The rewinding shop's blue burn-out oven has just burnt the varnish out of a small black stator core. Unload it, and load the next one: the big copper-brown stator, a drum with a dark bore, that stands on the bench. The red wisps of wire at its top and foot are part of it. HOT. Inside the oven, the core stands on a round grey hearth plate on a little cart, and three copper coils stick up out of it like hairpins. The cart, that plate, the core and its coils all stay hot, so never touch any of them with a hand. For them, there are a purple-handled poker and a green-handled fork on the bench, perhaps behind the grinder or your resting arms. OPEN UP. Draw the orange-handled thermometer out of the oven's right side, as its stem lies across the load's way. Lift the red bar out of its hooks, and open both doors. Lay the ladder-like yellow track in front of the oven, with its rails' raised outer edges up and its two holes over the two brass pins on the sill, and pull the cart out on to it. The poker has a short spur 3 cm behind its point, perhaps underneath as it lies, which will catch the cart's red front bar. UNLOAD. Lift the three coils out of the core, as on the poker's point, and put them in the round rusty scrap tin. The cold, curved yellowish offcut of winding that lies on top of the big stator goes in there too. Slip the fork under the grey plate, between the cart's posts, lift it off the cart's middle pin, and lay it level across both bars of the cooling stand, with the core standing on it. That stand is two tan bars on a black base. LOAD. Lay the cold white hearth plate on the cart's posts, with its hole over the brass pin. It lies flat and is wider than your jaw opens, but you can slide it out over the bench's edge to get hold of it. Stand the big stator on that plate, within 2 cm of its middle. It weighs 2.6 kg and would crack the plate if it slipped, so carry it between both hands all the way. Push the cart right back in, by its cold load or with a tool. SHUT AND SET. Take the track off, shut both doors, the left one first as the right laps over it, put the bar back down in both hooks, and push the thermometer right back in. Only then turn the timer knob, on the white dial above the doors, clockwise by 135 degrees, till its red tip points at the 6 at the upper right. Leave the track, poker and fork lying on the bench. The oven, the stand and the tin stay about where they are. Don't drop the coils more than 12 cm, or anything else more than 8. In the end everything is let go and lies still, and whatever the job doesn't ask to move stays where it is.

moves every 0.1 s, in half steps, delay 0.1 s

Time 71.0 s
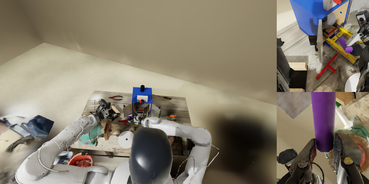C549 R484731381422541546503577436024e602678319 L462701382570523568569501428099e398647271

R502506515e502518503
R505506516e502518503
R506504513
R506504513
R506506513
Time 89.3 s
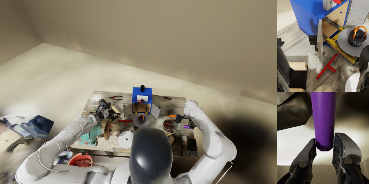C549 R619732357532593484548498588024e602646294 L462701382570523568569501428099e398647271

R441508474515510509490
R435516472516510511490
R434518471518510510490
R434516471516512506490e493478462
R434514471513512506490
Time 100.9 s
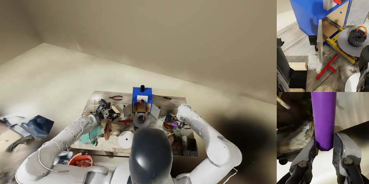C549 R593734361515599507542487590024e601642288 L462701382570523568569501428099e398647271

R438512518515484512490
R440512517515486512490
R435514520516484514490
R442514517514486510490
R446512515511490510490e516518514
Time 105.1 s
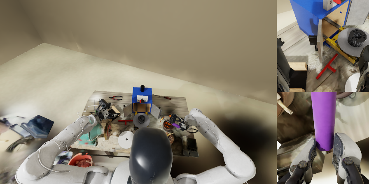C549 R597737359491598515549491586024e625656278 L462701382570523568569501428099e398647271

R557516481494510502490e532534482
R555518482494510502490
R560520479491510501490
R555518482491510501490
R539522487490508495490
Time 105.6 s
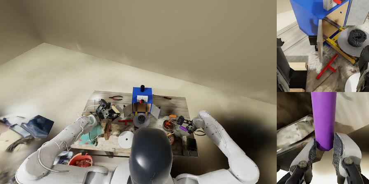C549 R612742353492599508557498582024e630661276 L462701382570523568569501428099e398647271

R533528489487506487490
R517520494483502480490
R503508501482500476490
R493490507481498474490
R490480506481500474490
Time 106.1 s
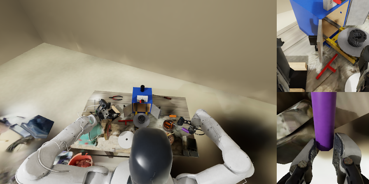C549 R616745352507600495560500580024e624658283 L462701382570523568569501428099e398647271

R489472512483500473490e417456555
R489472509484498475490e408458553
R497476507485498476490
R500482504488500481490
R506488498494500490490
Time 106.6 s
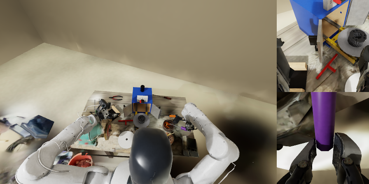C549 R614738354527594481559499581024e606649295 L462701382570523568569501428099e398647271

R508490495e465480501
R512492493e466476495
R516488492
R515492490
R511494491
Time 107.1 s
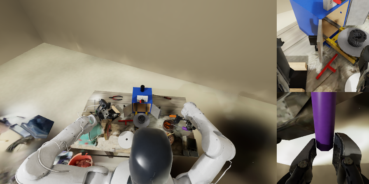C549 R616736353530593479559499581024e600646296 L462701382570523568569501428099e398647271

R511496491e482488495
R506498494e480488498
R505496497
hold
hold
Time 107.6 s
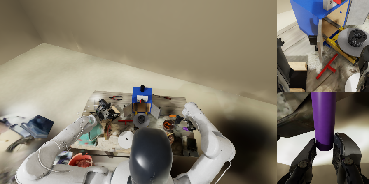C549 R617735352530593479559499581024e598645295 L462701382570523568569501428099e398647271

hold
R501482497
R499462498501502502490
R499476506506510501490
R498498508509518504490
R493524507511526507490
R489538509514532508490e489502509
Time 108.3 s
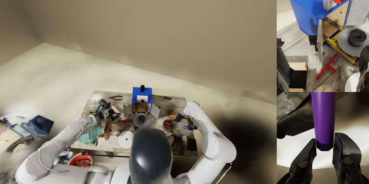C549 R616732352526595481567497575024e598644294 L462701382570523568569501428099e398647271

R490546506514536508490e490502511
R492546505512536504490
R492546505513534506490
R489548505514534508490
R489546505514534508490
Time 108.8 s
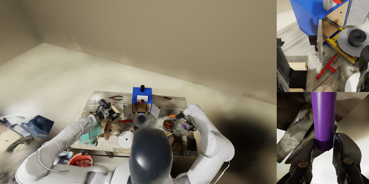C549 R612743355515598489587492549024e598645295 L462701382570523568569501428099e398647271

R489546505514534508490
R489546505514534508490
R489548505513534509490e531514497
R489548505513534509490e536516496
R484548505515534509490
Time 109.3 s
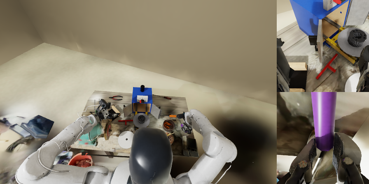C549 R610754358507600500598493517024e602647295 L462701382570523568569501428099e398647271

R484544505515532509490
R485544502513532509490
R493528500506518506490
R495524496502508503490
R497526502504508502490
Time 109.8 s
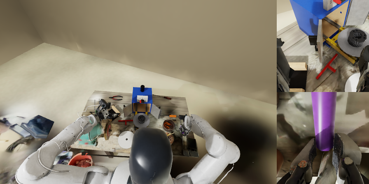C549 R607763360502600510600499493024e607650295 L462701382570523568569501428099e398647271

R494530499502508503490
R496518498
R496514498
R497516499
R499518498e514512503
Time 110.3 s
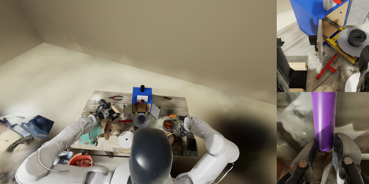C549 R606768360501599511599500489024e608652297 L462701382570523568569501428099e398647271

R499516498e513512501
R497516499
R498514501
R500510500500502500525
R501504502502502499525
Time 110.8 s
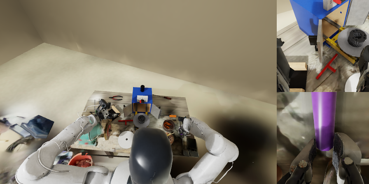C549 R606771360501599511599500488025e609654298 L462701382570523568569501428099e398647271

R500502500500500500521
R499502498498500501505
hold
hold
hold
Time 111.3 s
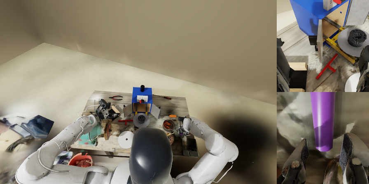C549 R606772360501599511599500488048e609654297 L462701382570523568569501428099e398647271

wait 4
R501478497
R500456496
R487432499503504501494
R476422499502510499494
R449422506503518498500
R428430510504526500500e483474477
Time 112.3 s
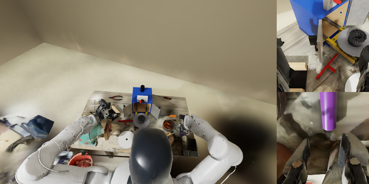C549 R602759360502599511598500481043e608648292 L462701382570523568569501428099e398647271

R425446498504524500500e489480479
R432458486503522501500
R442464480500518500500
R445468476502518499500
R443470470501522497500
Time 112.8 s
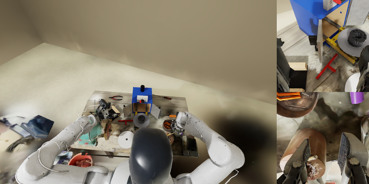C549 R586747358504599512591501459042e603642287 L462701382570523568569501428099e398647271

R446472468501520497500
R450476470503516498500
R457480470501514497500
R465484475501512497500e441468481
R472486482501510497500e431466480
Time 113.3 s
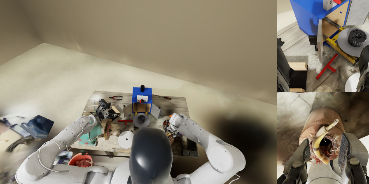C549 R573741350506599511582501443042e598638282 L462701382570523568569501428099e398647271

R489490486501508494500
R491494489501506497500
R488494489501506497500e451484486
R489494490e441482485
R497494492500504496500
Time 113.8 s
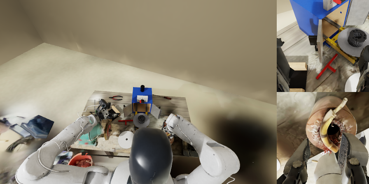C549 R567739347508599511579501438042e586633279 L462701382570523568569501428099e398647271

R496496490
R493496493501504497500e462492489
R490496492501506497500e453490485
R500498493
R503498498
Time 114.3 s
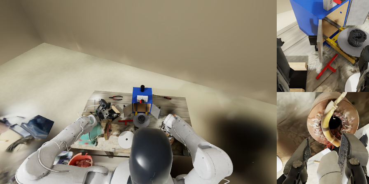C549 R565738345509599511576500435042e577631276 L462701382570523568569501428099e398647271

R503500498
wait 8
R501518502
R502532503
R503536498498498501500
R502522499
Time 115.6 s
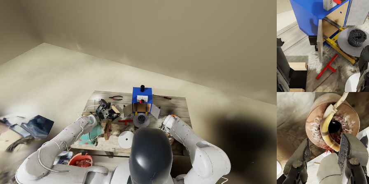C549 R566741346510599511576500435042e576631278 L462701382570523568569501428099e398647271

R502518499e486502509
R501518502e485502510
R502518499
R500516500
R500516500
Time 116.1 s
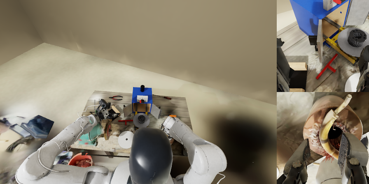C549 R566745346510599511576500435042e574632281 L462701382570523568569501428099e398647271

R502516499
R502516499
R499512498
R499506498500500500460
R499502498500500500460
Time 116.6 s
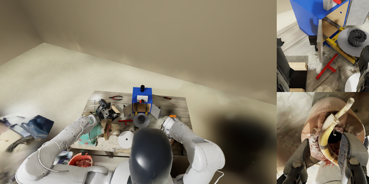C549 R567748346510599511576500435036e574633283 L462701382570523568569501428099e398647271

R499502498498500501471
R497502499498500501484
R497502499500500500484
R497502499500500500484
hold
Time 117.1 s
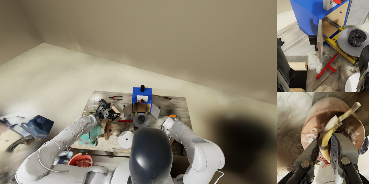C549 R567748346510599511576500435017e574633283 L462701382570523568569501428099e398647271

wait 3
R498482501
R500462504
R510464539508496497490
R517478565515492493490
R522492572515492490490
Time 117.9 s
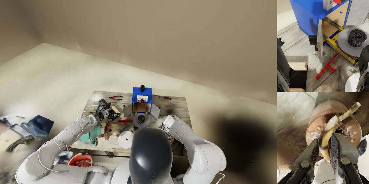C549 R568743350512598514578500437017e574632282 L462701382570523568569501428099e398647271

R523500573515494490490
R523502573515494490490
R516502544507496493490
R511510543509494492490e508514528
R511520559514492489490e507520538
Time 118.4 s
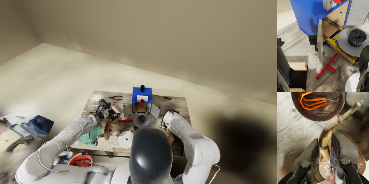C549 R573744366518595526581500442016e573635289 L462701382570523568569501428099e398647271

R509526567517492489490
R507516541510494494490
R508524535510494494490
R511534547514494491490
R508538540509494492490
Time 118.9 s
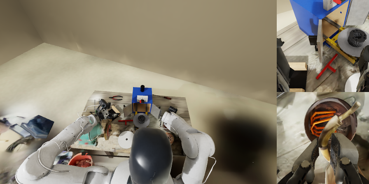C549 R575749379524589539585500448016e573640296 L462701382570523568569501428099e398647271

R505536523505496497490
R505534511e512520526
R504532507502500499490
R500520504
R499516503
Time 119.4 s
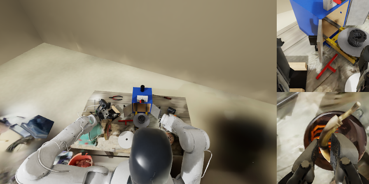C549 R576758383525586543587500450016e573645303 L462701382570523568569501428099e398647271

R499514503
R501516502
R501514502
R501512502
R502512503
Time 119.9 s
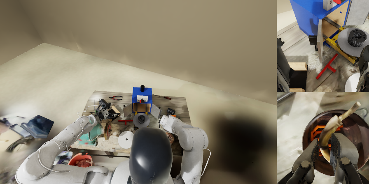C549 R576762383525587543587500450016e573647306 L462701382570523568569501428099e398647271

R502510503
R502506503500500500526
R502500503502500499526
R502498503502500499522
R500500500500500500506
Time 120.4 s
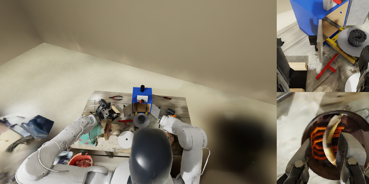C549 R576763384525586544587500450039e573648307 L462701382570523568569501428099e398647271

hold
hold
hold
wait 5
R495476489 L491508508492496503460
R488454477 L479516516486490504460
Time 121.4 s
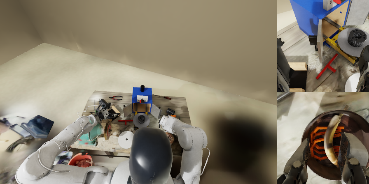C549 R576763383525586543587500450042e573647306 L462701382569524568570500428094e398646272

R483444477503496501460 L467528526481484507460
R482446478506492501460 L457538529477480508470
R483460485511484502471 L452542533473478510482
R484472489515476505491e537478465 L450542534473478510492
R484478486516472506500e547482466 L450542534473478510500
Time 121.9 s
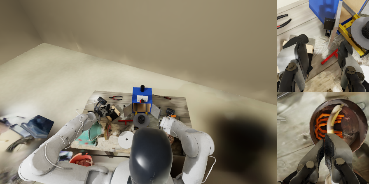C549 R572752378520584550591503458000e574640296 L452710389556542571581491442039e403642276

R480478484520468509500 L448544533470478509500
R491486489512482504500 L470526519483488506500
R494486487509484504500 L470528519485488507500
R485478491515472505500 L456540523477482508500
R494486490510482505500 L467528519483488506500
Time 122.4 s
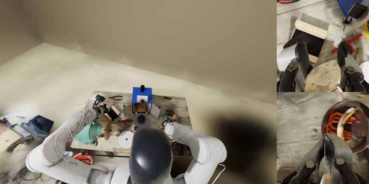C549 R567748375502577564598512483000e582636289 L441719395541560568590486458038e409639283

R496486490512484504500 L468528520484488505500
R486480490518474505500 L457540522478482507500
R494486490509482504500 L467532519483488506500
R496486490509482504500e533502484 L467532519483488506500
R487478491516474506500e540504482 L457542522477482508500
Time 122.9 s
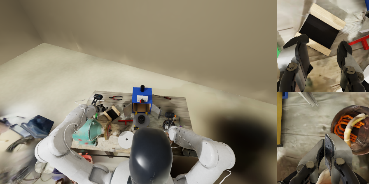C549 R564744373486570570599516504000e587635285 L432728399530573561595484472038e413640292

R492486491511484507500 L466532517483488506500
R492486491512484504500 L466534517484488505500e506518536
R486480490515474505500 L456542521478482507500
R494486490512482504500 L466536517483488506500
R496486493512482504500 L466536517484488508500
